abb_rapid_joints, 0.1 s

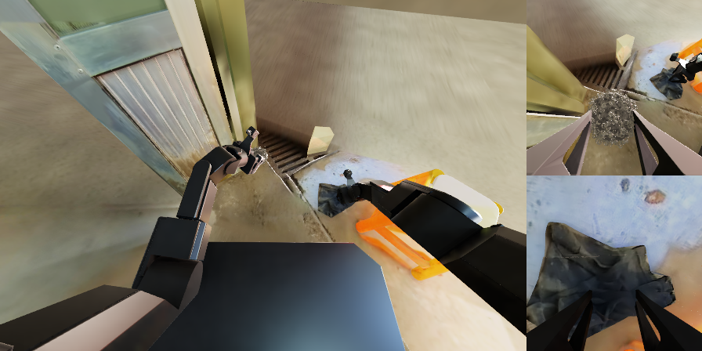R joints -34 18 50 -8 -44 19 25, 538 -349 20, 21 6 -98, 18 -98 -2, 56. L joints 14 -2 -7 80 6 -36 -44, 594 54 271, 57 -52 -64, -68 -73 0, 57. Torso joints 309. Base. Camera 216 25 790, 49 1 -87, 1 -100 0
T_ROB_R: MoveAbsJ [-34.3,18.1,49.8,-7.8,-43.7,19.5,25.0], vmax, fine, tool0;
T_ROB_R: g_MoveTo 55.9;
T_ROB_L: MoveAbsJ [13.7,-2.1,-7.4,80.1,5.9,-35.8,-43.8], vmax, fine, tool0;
T_ROB_L: g_MoveTo 56.8;
Set_torso [309.5];
Set_base [0.0,0.0,0.0];

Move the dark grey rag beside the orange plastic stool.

T_ROB_R: MoveAbsJ [-32.9,19.4,49.6,-11.1,-43.9,18.7,25.5], vmax, fine, tool0;
T_ROB_R: g_MoveTo 57.7;
T_ROB_L: g_MoveTo 50.4;
